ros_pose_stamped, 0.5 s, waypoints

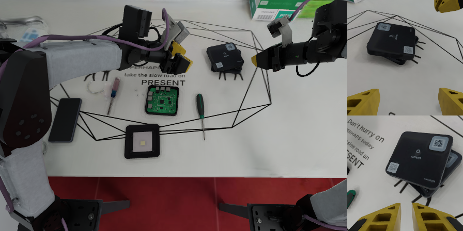R 455 -248 115, 43 64 -64, 63 -72 -30, 11. L 457 -26 113, 24 -87 -44, -92 -34 18, 58. Camera 54 2 555, 41 1 -91, 2 -100 0
right_pose: {position: {x: 0.4546, y: -0.2481, z: 0.1154}, orientation: {x: -0.869, y: -0.260, z: -0.325, w: 0.268}}
right_gripper: {position: 0.0106}
left_pose: {position: {x: 0.4570, y: -0.0263, z: 0.1132}, orientation: {x: 0.722, y: -0.444, z: 0.388, w: 0.361}}
left_gripper: {position: 0.0575}

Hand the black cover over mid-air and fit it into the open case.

right_pose: {position: {x: 0.3980, y: -0.1912, z: 0.1350}, orientation: {x: -0.883, y: -0.198, z: -0.261, w: 0.336}}
right_gripper: {position: 0.0194}
left_pose: {position: {x: 0.4121, y: 0.0257, z: 0.1354}, orientation: {x: 0.798, y: -0.352, z: 0.324, w: 0.367}}
left_gripper: {position: 0.0516}
